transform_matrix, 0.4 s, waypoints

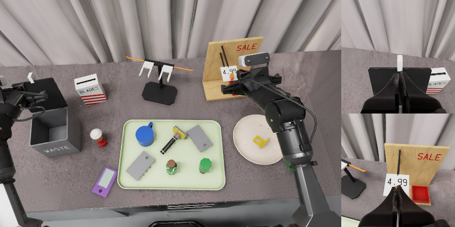R 428 -213 287, 84 15 -51, 19 -98 1, 0. L 408 413 282, 86 16 -48, 17 -99 -2, 0. Camera 17 -8 848, 46 0 -89, -3 -100 -2
right matrix: 0.502 0.186 0.845 0.428 0.104 -0.983 0.154 -0.213 0.859 0.010 -0.513 0.287; gripper: 0.000
left matrix: 0.480 0.167 0.861 0.408 0.065 -0.986 0.155 0.413 0.875 -0.019 -0.484 0.282; gripper: 0.000

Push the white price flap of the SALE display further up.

right matrix: 0.322 0.179 0.929 0.413 0.059 -0.984 0.169 -0.219 0.945 0.001 -0.328 0.244
left matrix: 0.502 0.164 0.849 0.407 0.079 -0.986 0.144 0.413 0.861 -0.005 -0.509 0.275
